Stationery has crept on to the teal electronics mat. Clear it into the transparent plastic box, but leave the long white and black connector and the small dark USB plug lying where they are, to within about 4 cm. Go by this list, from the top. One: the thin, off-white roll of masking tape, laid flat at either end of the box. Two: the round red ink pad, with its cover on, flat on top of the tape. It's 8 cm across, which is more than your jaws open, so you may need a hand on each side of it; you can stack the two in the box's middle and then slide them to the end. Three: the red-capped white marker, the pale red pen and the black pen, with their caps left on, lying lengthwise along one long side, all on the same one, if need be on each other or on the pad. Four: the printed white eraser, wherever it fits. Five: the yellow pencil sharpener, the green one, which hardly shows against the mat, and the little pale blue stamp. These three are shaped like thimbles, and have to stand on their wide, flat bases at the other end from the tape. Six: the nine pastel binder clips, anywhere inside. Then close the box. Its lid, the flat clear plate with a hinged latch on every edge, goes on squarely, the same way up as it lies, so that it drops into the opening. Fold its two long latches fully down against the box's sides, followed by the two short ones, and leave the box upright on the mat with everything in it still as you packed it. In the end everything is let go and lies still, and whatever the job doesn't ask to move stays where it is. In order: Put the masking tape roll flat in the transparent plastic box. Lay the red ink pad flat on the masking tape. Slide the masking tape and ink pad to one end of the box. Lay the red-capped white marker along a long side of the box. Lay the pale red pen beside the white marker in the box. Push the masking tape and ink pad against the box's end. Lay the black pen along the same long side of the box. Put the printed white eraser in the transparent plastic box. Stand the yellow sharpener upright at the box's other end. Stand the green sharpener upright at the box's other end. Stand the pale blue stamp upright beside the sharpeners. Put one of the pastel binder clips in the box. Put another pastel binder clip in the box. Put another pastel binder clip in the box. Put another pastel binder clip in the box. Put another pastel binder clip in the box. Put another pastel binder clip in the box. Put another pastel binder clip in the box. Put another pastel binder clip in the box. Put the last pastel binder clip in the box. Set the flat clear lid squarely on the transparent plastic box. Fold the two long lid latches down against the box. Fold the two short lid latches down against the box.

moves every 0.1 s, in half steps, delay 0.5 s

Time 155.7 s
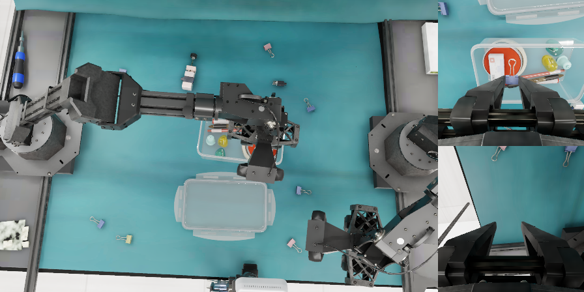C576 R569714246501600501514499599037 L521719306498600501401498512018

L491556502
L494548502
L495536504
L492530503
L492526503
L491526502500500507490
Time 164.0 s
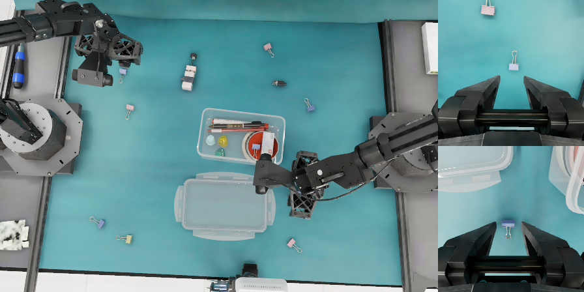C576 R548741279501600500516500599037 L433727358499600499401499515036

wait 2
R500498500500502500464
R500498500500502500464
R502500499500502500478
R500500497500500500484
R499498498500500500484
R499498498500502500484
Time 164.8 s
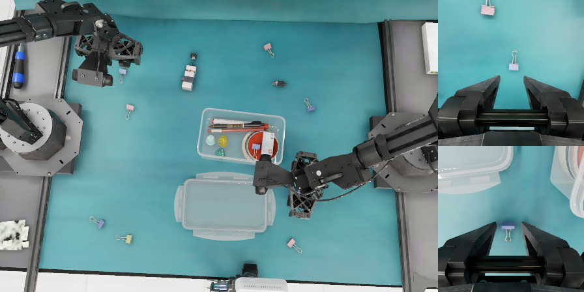C576 R548742280501600500516500599023 L433727358499600499401499515036

R500466500500498500490
R500434500500496500490
R494396499500484500490
R486372498500474503490
R458386521498468504490
R432410543498464504490
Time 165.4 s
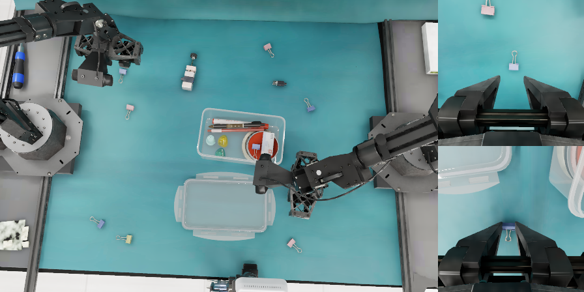C576 R549739280502600500516499599017 L433727358499600499401499515036

R420448560500472503490
R421476559500480503490
R422492553500482503490
R444496535500488503490
R442496536500488503490
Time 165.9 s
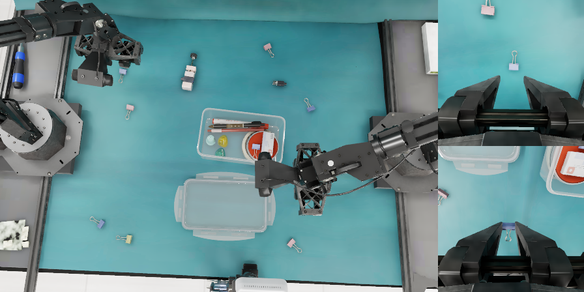C576 R544719282502600500495500600017 L433727358499600499401499515036

R435496541500484503490
R425496551500482503490
R445496541500488503490
R448494537500488503490
R446494535500486503490
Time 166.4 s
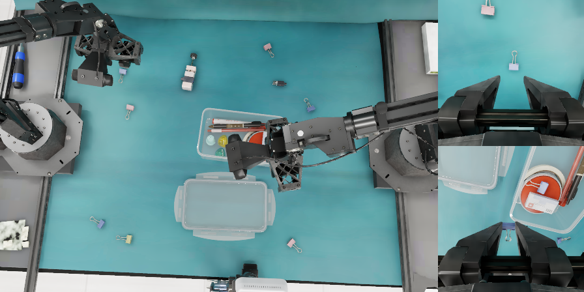C576 R531718293502600500481501598017 L433727358499600499401499515036

R445494536500488503490
R451492534499490506490
R459492528501492504490
R469490518501494504490
R474492515500494503490
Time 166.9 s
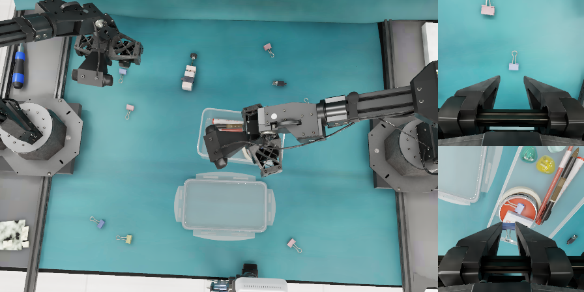C576 R520719301503600500469501595017 L433727358499600499401499515036

R474490512498494504490
R475490514500496503490
R476490515501496504490
R476488515499496506490
R475488514499496506490
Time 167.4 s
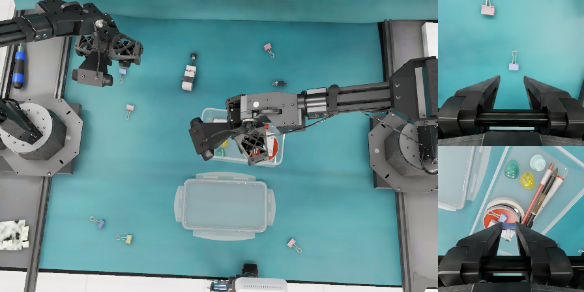C576 R514720306503600500464501593017 L433727358499600499401499515036

R478488511
R483488508
R486486505
R488488504
R490488503
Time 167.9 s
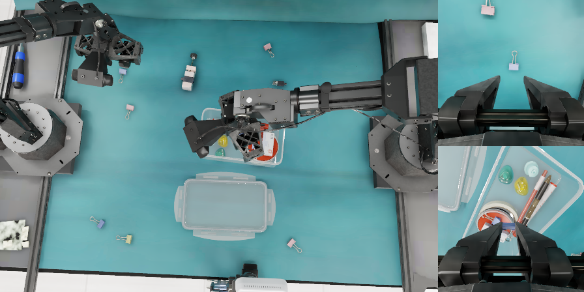C576 R510720309503600500461501592017 L433727358499600499401499515036

R490488503
R492490503
R496494501
R496494501
R500496500
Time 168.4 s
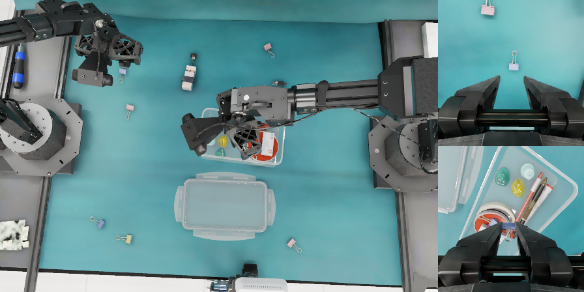C576 R509720309502600500461501592017 L433727358499600499401499515036

hold
hold
R502526499 L497520510500506500500
R500554497 L497536522502510499500
R504576499 L495558516500508500500
